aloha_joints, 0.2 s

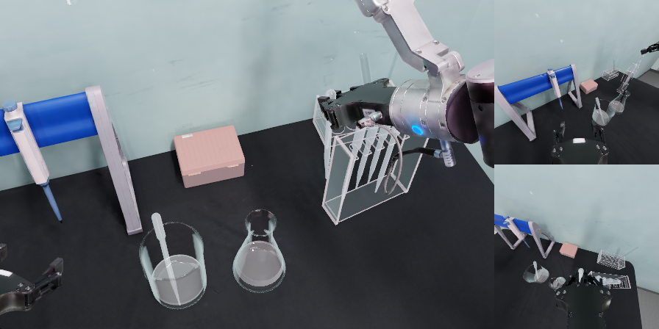R joints 77 49 -63 -97 104 49 -38, 599 -143 324, 74 29 -61, 36 -93 1, 10. L joints -44 77 56 -111 -78 22 3, 514 256 224, 76 -40 -51, -46 -89 0, 68. Camera 166 62 799, 60 -13 -79, -22 -98 0
[-0.776, 1.341, 0.971, -1.929, -1.366, 0.391, 0.049, 0.98, 1.338, 0.857, -1.102, -1.696, 1.820, 0.849, -0.669, 0.15]

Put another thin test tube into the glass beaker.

[-0.776, 1.341, 0.971, -1.929, -1.366, 0.391, 0.049, 1.00, 1.358, 0.779, -1.115, -1.668, 1.849, 0.868, -0.714, 0.12]
